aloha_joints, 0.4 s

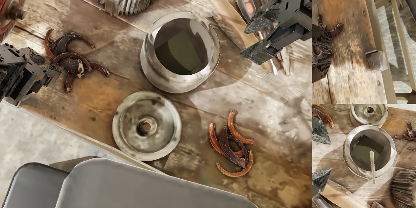R joints -126 -29 143 -93 -73 25 52, 454 -149 137, -19 26 -95, 98 -2 -20, 50. L joints -59 80 -87 -141 -76 -29 -51, 319 197 30, 44 -16 -88, 35 94 0, 19. Camera 121 56 840, 23 -11 -97, 29 -94 17
[-1.021, 1.399, -1.527, -2.457, -1.320, -0.501, -0.886, 0.20, -2.202, -0.503, 2.498, -1.615, -1.267, 0.434, 0.911, 0.53]

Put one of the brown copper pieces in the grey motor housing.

[-1.009, 1.365, -1.537, -2.421, -1.340, -0.489, -0.879, 0.17, -2.192, -0.544, 2.536, -1.662, -1.031, 0.179, 0.998, 0.46]
